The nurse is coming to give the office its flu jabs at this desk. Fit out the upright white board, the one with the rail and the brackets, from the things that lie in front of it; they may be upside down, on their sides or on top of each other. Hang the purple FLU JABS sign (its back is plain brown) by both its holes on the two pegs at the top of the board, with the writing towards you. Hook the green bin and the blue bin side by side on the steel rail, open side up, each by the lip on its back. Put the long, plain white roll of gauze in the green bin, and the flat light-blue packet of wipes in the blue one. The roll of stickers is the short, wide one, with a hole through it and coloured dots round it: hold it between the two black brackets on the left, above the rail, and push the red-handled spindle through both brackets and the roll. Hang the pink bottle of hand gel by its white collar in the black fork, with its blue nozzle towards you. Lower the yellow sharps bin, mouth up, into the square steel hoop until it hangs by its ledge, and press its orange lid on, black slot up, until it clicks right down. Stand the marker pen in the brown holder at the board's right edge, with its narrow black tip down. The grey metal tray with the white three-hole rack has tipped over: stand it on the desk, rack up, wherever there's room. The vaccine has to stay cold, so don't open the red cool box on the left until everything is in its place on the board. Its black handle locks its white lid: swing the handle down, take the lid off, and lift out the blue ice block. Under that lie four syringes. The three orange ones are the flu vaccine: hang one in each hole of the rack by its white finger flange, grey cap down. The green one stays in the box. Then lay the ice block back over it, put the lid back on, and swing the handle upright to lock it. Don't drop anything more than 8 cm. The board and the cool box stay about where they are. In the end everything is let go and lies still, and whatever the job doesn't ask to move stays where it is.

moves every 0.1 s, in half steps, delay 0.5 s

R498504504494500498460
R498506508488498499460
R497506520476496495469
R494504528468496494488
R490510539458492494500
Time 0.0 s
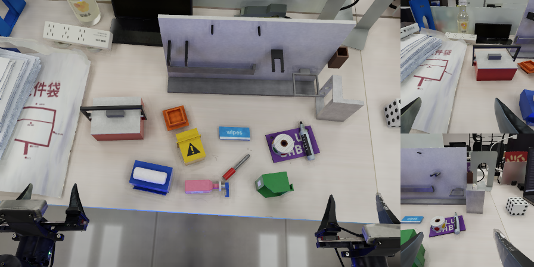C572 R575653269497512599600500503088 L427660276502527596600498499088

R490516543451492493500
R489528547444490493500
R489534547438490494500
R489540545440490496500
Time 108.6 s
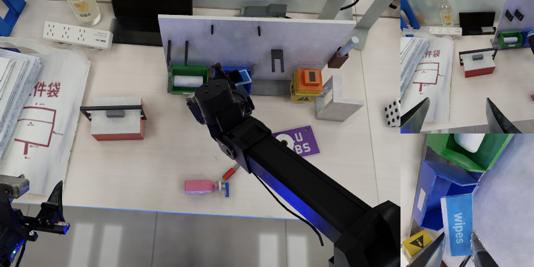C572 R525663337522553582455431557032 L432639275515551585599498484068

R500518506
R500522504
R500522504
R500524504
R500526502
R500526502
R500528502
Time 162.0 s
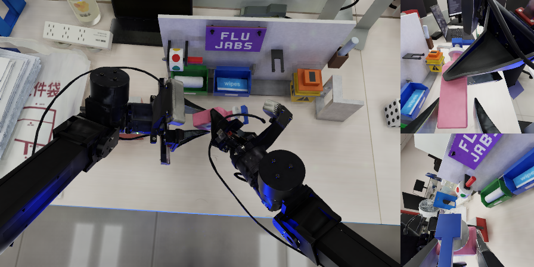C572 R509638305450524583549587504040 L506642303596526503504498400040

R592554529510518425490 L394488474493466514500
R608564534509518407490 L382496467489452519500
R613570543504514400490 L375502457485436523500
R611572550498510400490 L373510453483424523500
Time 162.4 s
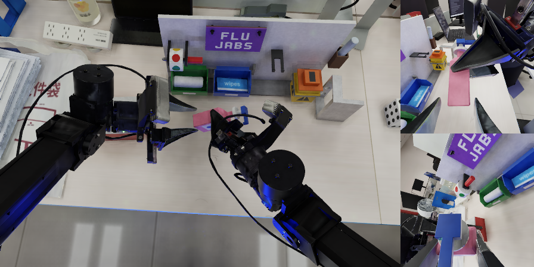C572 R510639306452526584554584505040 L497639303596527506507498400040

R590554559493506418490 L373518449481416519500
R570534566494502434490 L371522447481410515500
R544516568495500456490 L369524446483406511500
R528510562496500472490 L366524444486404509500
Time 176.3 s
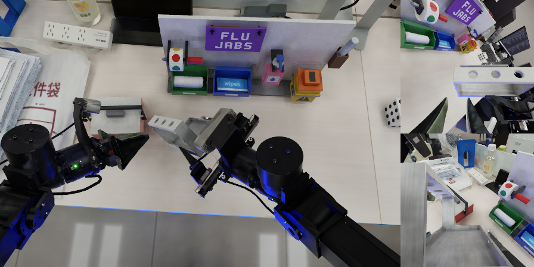C572 R498639295424534555559501581070 L476639296583533545551423462023

L516504507498502498500
L527510516
L533514522498498496500
L535514524
L534512526
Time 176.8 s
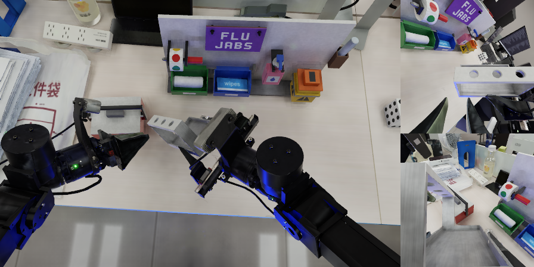C572 R497639295423533555559501581070 L477639296583532545551423461023

L521508521
L513504515
L505502510
L500502508
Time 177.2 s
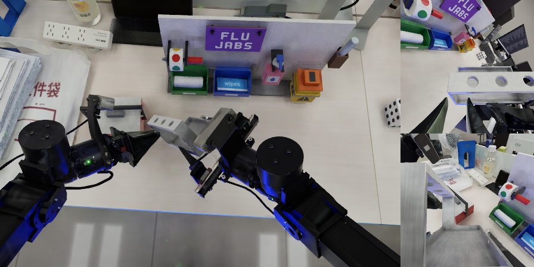C572 R497639295423533555559501581070 L483642298585531543549422461023

L498502506
L498502506
hold
hold
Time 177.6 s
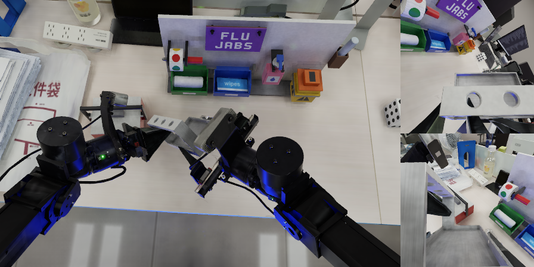C572 R497639295423533555559501581070 L486643300584531544549422461023

hold
hold
L500500500500500500478
L500500500500500500478
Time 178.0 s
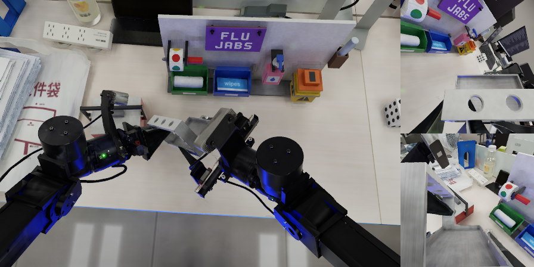C572 R497639295423533555559501581070 L486643301584531544549422462023

L500500498500500500490
L504496494
L504496494
L504498494
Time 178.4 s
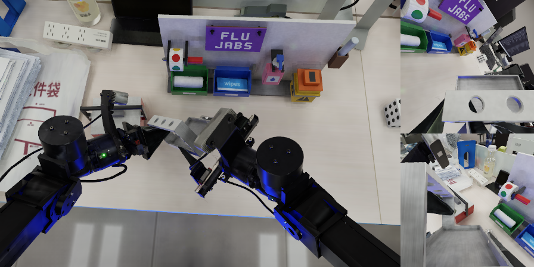C572 R497639295423533555559501581070 L486643301584531545550422462011

L504498494
L504496496
L504496496
L504496496
L504498496
L504498496
L504498496
L504496496
L504496498
L502498498
L504498498
L504498498
R500500500500500498515 L502498498
R500500500500500498515 L502498498
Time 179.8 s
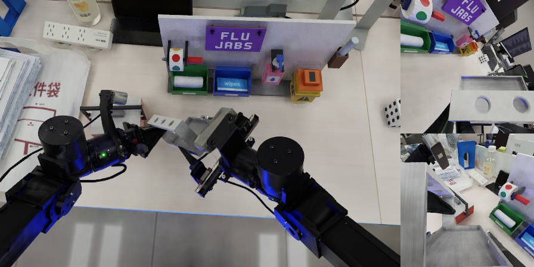C572 R497639295423533555559501581070 L486644302583532546551422463003

R508498496500500500511
R516490495 L483504521502488506498
R527484484 L483506521502488506498
R537482476 L489506513500492504498
R556480463498504500500 L494506504
R570480456498510498500 L496504502
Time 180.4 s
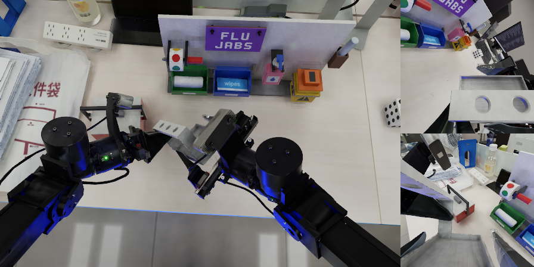C572 R497639294423534554558501581083 L488643298587530539545420460003

R589484453496520496500 L494514502507496510498
R605494454492530494500 L492522502513496515498
R622508457490540495500 L492546506528492536498
R630516460488546495500 L492564508541490552498
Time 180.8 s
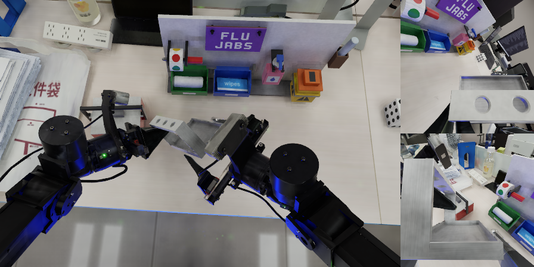C572 R504636290424533556559501581083 L487643301584531544549422462003

R634524464486550495500 L489580513550490567498
R636526464486550495500 L487584517554492573498
R636532466486552495500 L489584517546496567498
R634534466486552495500 L491580513537496556498
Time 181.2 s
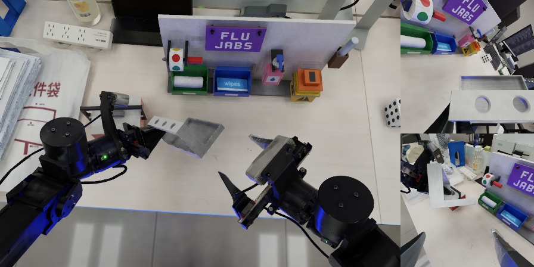C572 R522632281434535566571501570083 L485647301579536549558430458003

R630534464486550495500 L493568510526498537498
R624530465486548497500 L494560508517498523498
R600526468488540499500 L498544506511500509498
R576522471490530499500 L498534504506498504498
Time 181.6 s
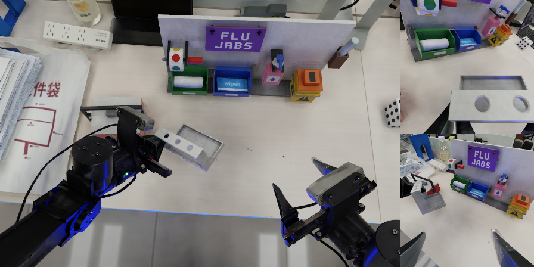C572 R547634274459541581589502545083 L485663302559550564580476445003

R545516481494516498500 L500520502
R523510489496508498500 L500512502
R506506496 L500504502
R502504498
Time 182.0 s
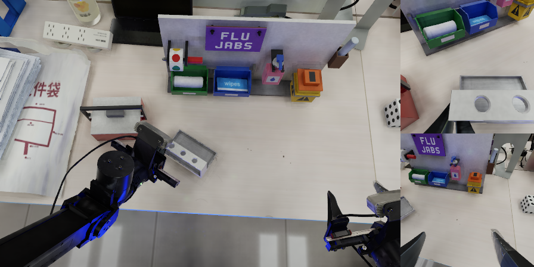C572 R571638268488547588599501513083 L483676303549553569583497444003

hold
hold
L498506500502500498498
L498510502504500496498
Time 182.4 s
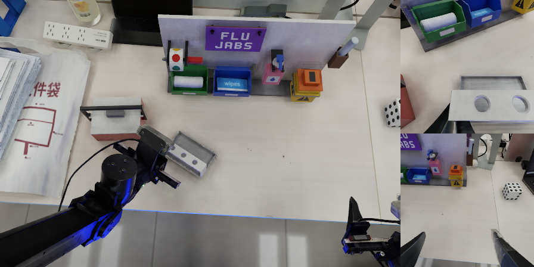C572 R577640266495549587600501505083 L484678303549552570583498444003

L500514502
L500512502
L500512502
L500508500
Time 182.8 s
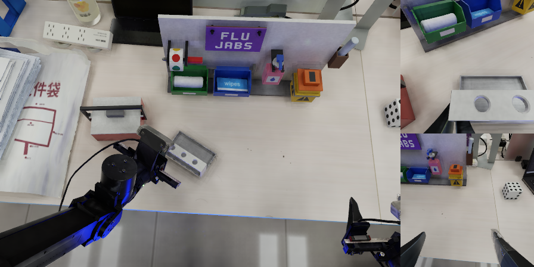C572 R577640266495549587600501505083 L484678303549552570583498444003

L500506498
L500506496
L500506496
L500506496
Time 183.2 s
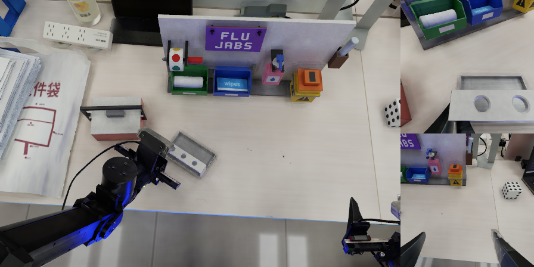C572 R577640266496549587600501505083 L484681303549550571583498444003

L500506496
L500506496
L500504498
L500504498
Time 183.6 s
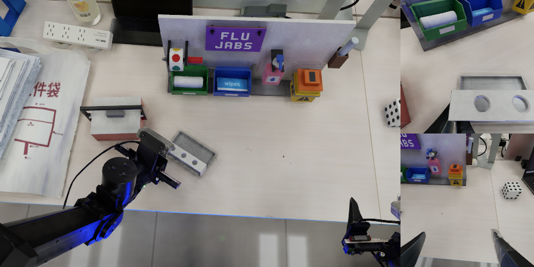C572 R577640266496549587600501505083 L484681304550549572583498444003

L500506496
L500504498
L500504498
L500504498
L500504498
L500504498
L500504498
L500500500
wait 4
L500500498502500500518
L500500498502500500518
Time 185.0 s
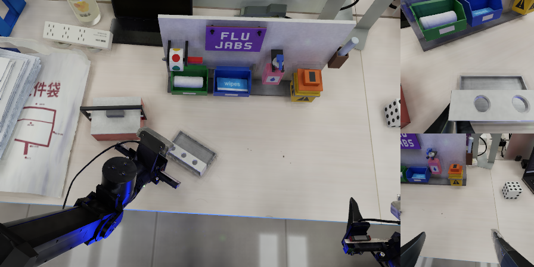C572 R577640266496549587600501505083 L484681304550549571583498444003

L496494498502498500514
L494484500
L485474485
L476468473
L470458468506500504500
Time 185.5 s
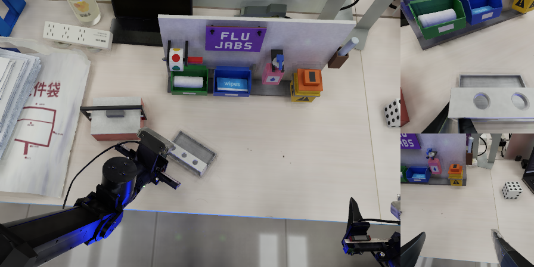C572 R577640266496549587600501505083 L483682303550551570582497443018

L464456464505500510500
L456448473506504528500
L449444483507508544500
L440438502504514566500
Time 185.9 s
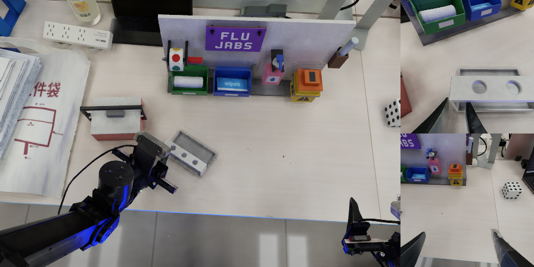C572 R577640266496549587600501505083 L481680299550551570582497444020

L435432516503520580500
L432432530497530590500
L430436538490538595500
L435450548485544591500
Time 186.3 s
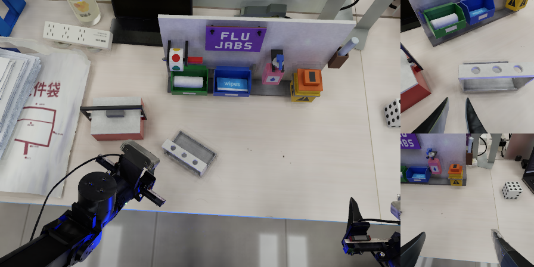C572 R577640266496549587600501505083 L474670293546555570580508441020

L439462552481546585500
L451488553480542569500
L461506552481536555500
L473524544488526537500
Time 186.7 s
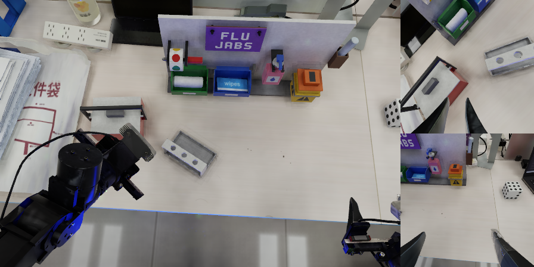C572 R577640266496549587600501505083 L464655299524574563556542429020

L482528537495516522500
L492518527501508512500
L497506522504504506500
L499494516506502502500
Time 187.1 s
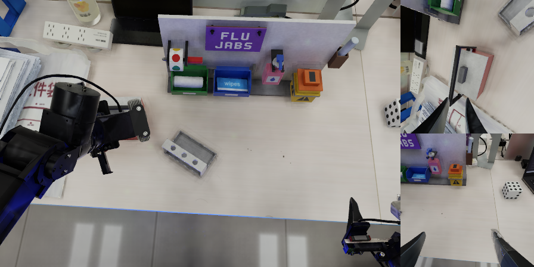C572 R577640266496549587600501505083 L456652309503588548515547413020

L499492514506500502500
L499492512
L499492512
L499492512
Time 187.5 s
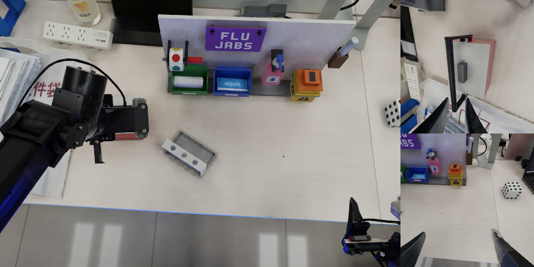C572 R577640266496549587600501505083 L454658313498590543504543410020

L499492512
L498494508
L498496504
hold
hold
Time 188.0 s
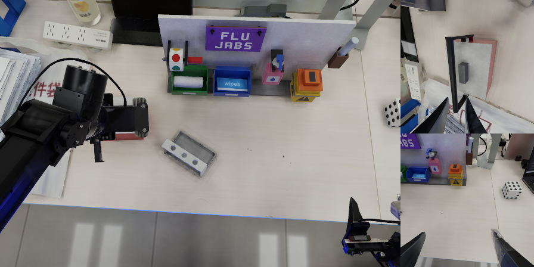C572 R577640266496549587600501505083 L454658313498590544504544410020

hold
L500508506
L499516512
L499530520
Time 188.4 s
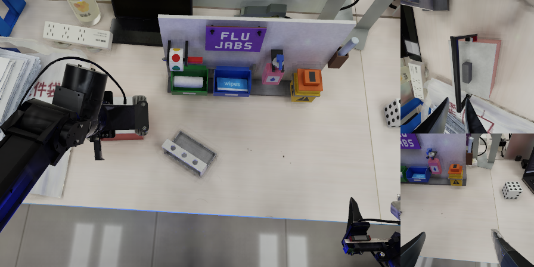C572 R577640266496549587600501505083 L454657314498589545504545411020

L499538522
L499544522
L501542520
L503530514
L502520508
L502510502
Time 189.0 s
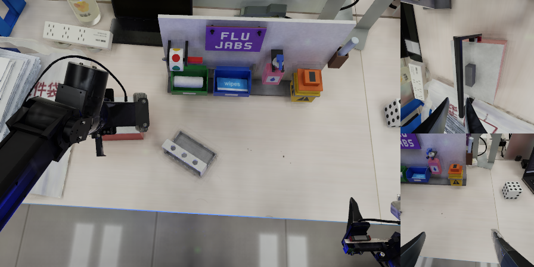C572 R577640266496549587600501505083 L454661318497589546504546411020

L502508498
L502506496
L502506496
L502506496
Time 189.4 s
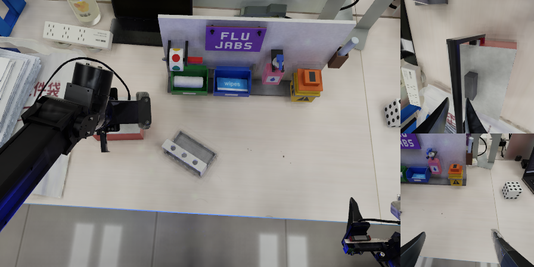C572 R577640266496549587600501505083 L453667321497589546504546411020

L502506496
L502504498
hold
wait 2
L500502494
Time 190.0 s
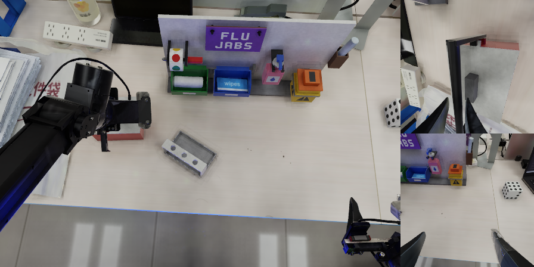C572 R577640266496549587600501505083 L453667321498589546504546411020

L501506490
L501502486502500500500
L501494484506500500500
L501496478508500500500
L501498476510498501500
L501500476510498501500
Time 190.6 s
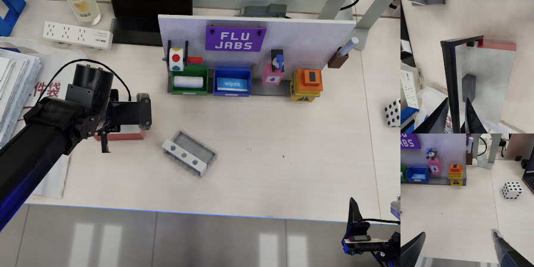C572 R577640266496549587600501505083 L453669320497590545504545411020

L501502476510498501500
L501506476510498499500
L501508476512498499500
L501512478512498499500
